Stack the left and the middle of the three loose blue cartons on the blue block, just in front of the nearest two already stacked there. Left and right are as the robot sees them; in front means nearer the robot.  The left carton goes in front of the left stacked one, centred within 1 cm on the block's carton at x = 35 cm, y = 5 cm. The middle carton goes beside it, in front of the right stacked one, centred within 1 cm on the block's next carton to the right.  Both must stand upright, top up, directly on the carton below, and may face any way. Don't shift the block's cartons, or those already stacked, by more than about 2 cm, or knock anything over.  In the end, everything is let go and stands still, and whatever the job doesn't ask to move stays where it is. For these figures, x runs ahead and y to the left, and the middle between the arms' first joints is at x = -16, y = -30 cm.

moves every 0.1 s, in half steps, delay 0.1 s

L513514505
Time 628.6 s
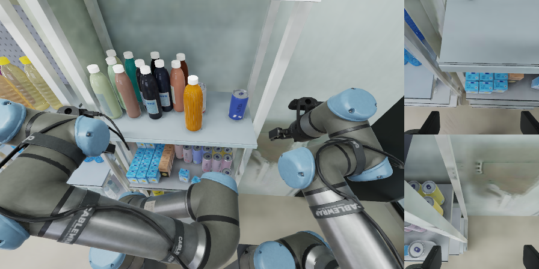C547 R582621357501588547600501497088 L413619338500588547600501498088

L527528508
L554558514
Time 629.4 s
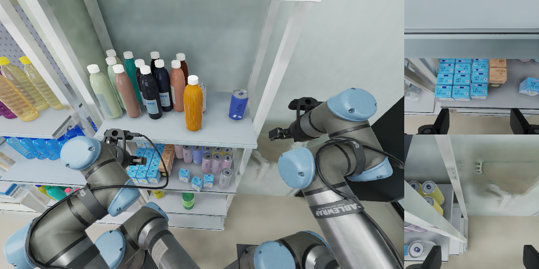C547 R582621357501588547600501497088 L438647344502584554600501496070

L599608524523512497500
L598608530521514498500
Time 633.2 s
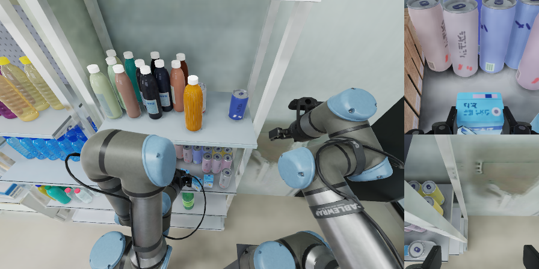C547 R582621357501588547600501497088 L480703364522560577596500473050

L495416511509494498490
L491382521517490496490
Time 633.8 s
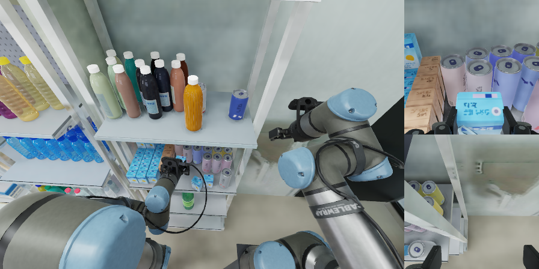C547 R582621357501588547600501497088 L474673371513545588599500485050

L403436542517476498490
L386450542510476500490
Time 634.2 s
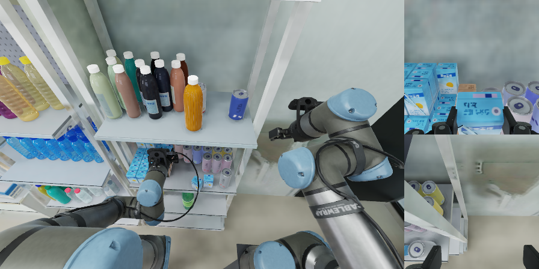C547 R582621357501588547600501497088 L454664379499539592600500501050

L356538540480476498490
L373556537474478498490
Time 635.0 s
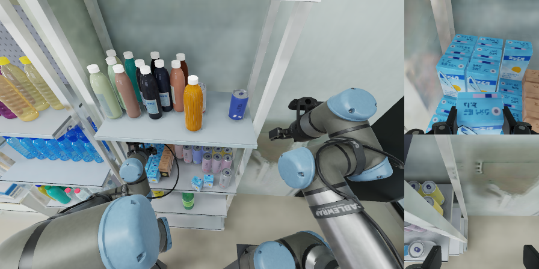C547 R582621357501588547600501497088 L428676387486558580598500517050

hold
L486506517500504500490
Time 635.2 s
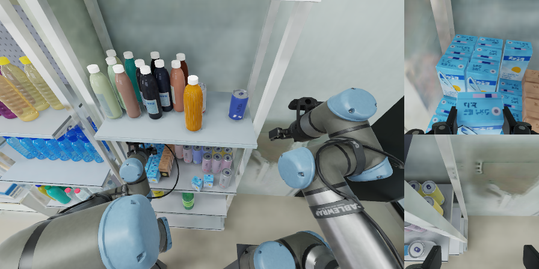C547 R582621357501588547600501497088 L428676387486558580598500517050

L474512535498510500490
L460522553496512501490
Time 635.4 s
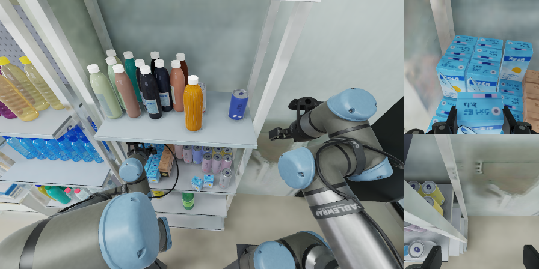C547 R582621357501588547600501497088 L426677390488558580599500515050

L459526555496514501490
L471528541496508499490
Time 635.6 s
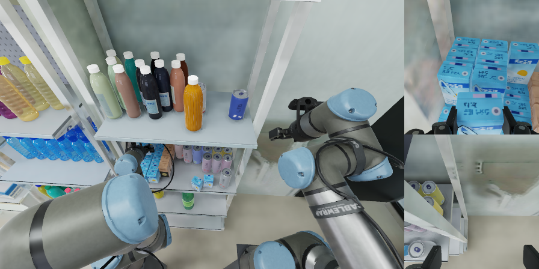C547 R582621357501588547600501497088 L422679395491560580599500511050

L485522523
L496512507500500500514
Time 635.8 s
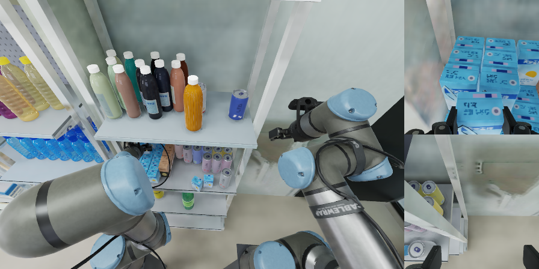C547 R582621357501588547600501497088 L420682397493560580600500509050

L499506504500500500511
L500500502500500500511
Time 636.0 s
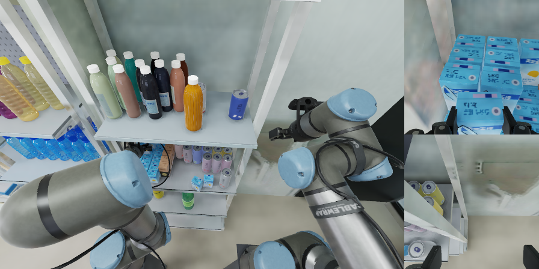C547 R582621357501588547600501497088 L420682398493560580600500509054

L500500500500500500506
hold
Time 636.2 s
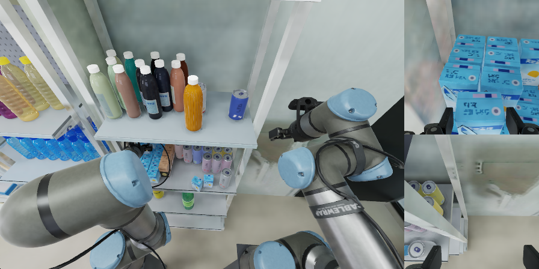C547 R582621357501588547600501497088 L420682398493560580600500509061

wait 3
L504488482
L507474467502502500500
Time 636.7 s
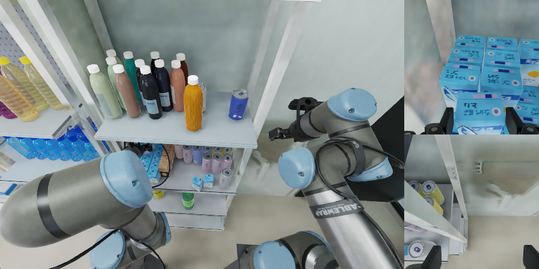C547 R582621357501588547600501497088 L420682397493560580600500509061

L524464436502508500500
L540466421502514500500
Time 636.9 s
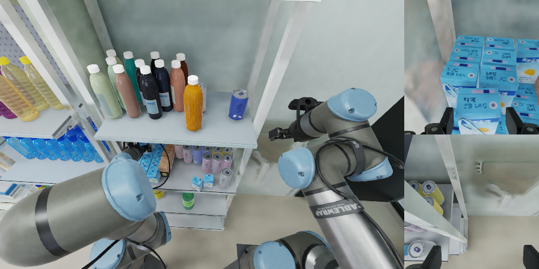C547 R582621357501588547600501497088 L422679392494560580600500508061

L570478405496522499509
L591492405494526501509
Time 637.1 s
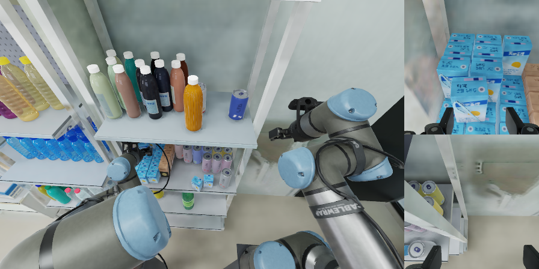C547 R582621357501588547600501497088 L427676384499560580600500502061

L616510411492530500509
L626520419491532502500
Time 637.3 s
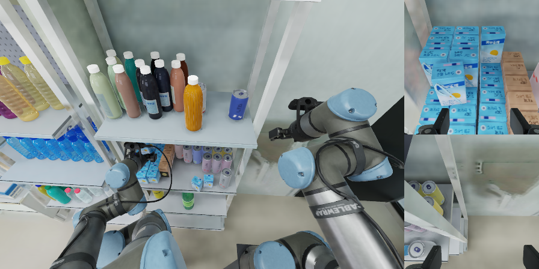C547 R582621357501588547600501497088 L436677375505562578600500493070

L637530428489534502500
L638532432491534502500
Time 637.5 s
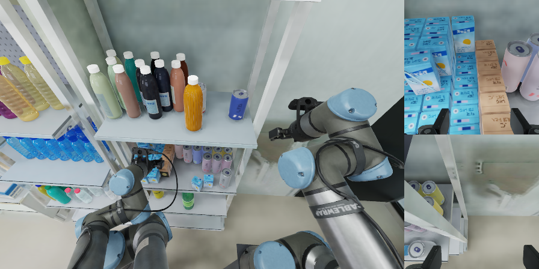C547 R582621357501588547600501497088 L449679368513565575598500482070

L639536436492534500500
L639536438494532501500
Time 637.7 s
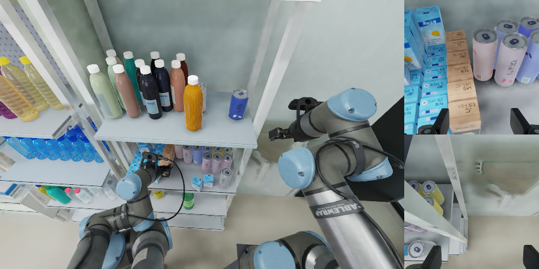C547 R582621357501588547600501497088 L458682364519566572597500474070

L639540438493532503500
L639544435493530503500
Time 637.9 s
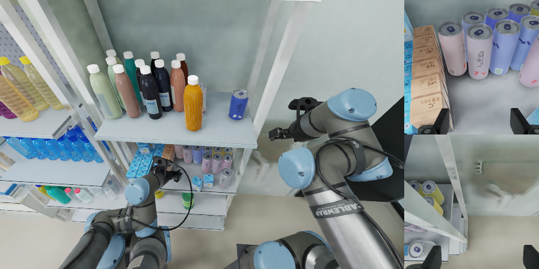C547 R582621357501588547600501497088 L471685359526568569593500464070

L619546442493526503500
L601546451496522501500
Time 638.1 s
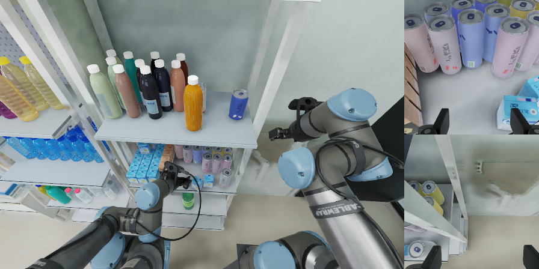C547 R582621357501588547600501497088 L483689352532570564590500456070

L564542471498514502500
L539540482500508500500
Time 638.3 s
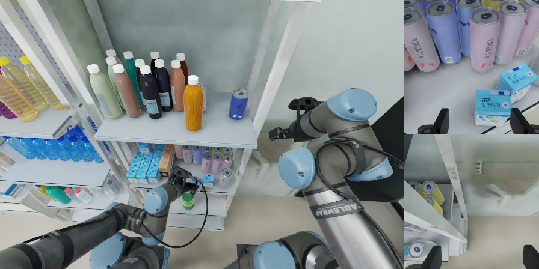C547 R582621357501588547600501497088 L493694348536571561586500449070

L511522494
L505512497
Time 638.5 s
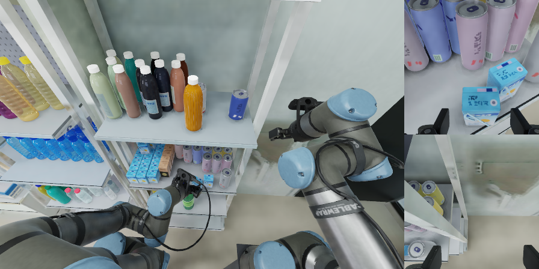C547 R582621357501588547600501497088 L495697347537571561585500448070

L500498500
hold
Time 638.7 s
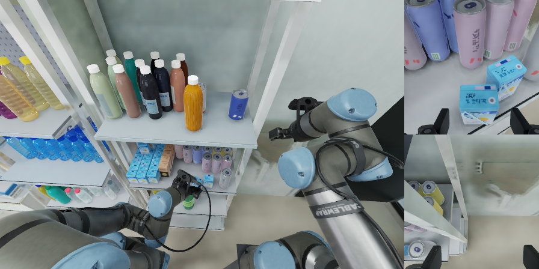C547 R582621357501588547600501497088 L495697347537571561585500448070

hold
hold
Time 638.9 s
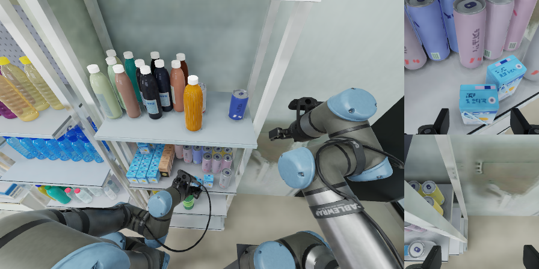C547 R582621357501588547600501497088 L495697347537571561585500448070

hold
L503504505
L506510510505500497500
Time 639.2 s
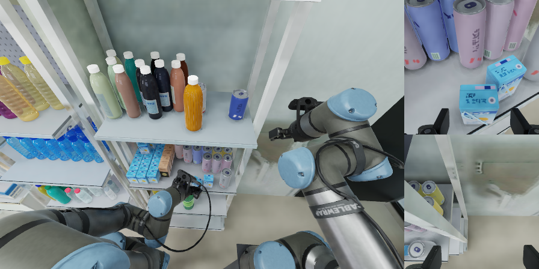C547 R582621357501588547600501497088 L495697347537571561585500448070

L513522517509500496500
L514530520511498494500
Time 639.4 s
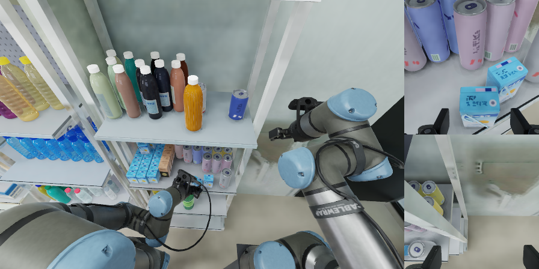C547 R582621357501588547600501497088 L496699349538568563586500448070

L513530517508498493500
L507524514507498495500
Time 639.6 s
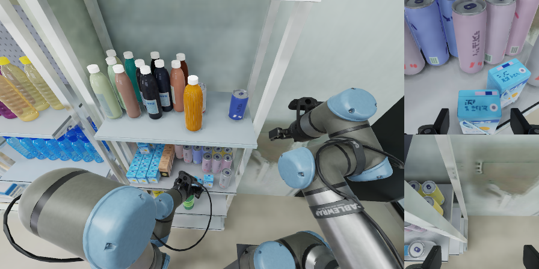C547 R582621357501588547600501497088 L497702351538565565586500449070

L507518508
L505516505504500499500
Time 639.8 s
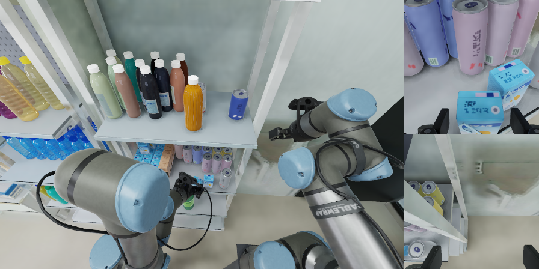C547 R582621357501588547600501497088 L497703351539564566586500449070

L503506503502500498460
L502502502500500498460
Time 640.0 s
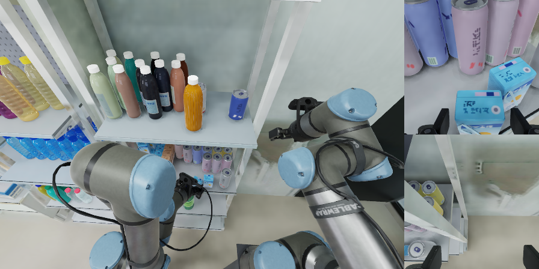C547 R582621357501588547600501497088 L498704352539563567586500449069

L500500500500500500460
L500500500500500500460
